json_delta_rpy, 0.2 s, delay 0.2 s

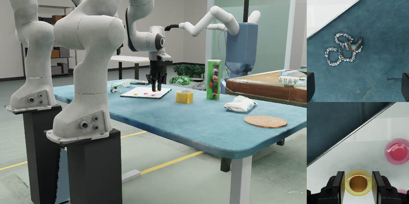R 582 87 44, 0 1 -100, -100 3 0, 27. L 422 290 227, 0 0 -100, -100 3 0, 85. Camera -483 -1158 326, 63 75 -22, 77 -64 0

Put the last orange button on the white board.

{"right": {"position": {"x": 2.7, "y": 2.6, "z": -5.4}, "grip": 0.00}}
